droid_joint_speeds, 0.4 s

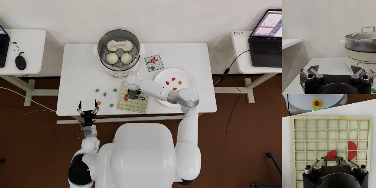R joints 4 78 -67 69 -26 16 -68, 465 26 17, 0 0 -100, 16 99 0, 27. L joints 106 -77 -34 -120 -8 -4 -11, 380 319 194, 97 15 -18, 14 -99 -8, 90. Camera 49 -21 1396, 30 0 -95, 2 -100 1

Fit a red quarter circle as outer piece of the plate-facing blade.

[0.00, 0.06, 0.01, -0.06, 0.01, 0.00, -0.01, 0.59, 0.00, 0.00, 0.00, 0.00, 0.00, 0.00, 0.00, 0.00]
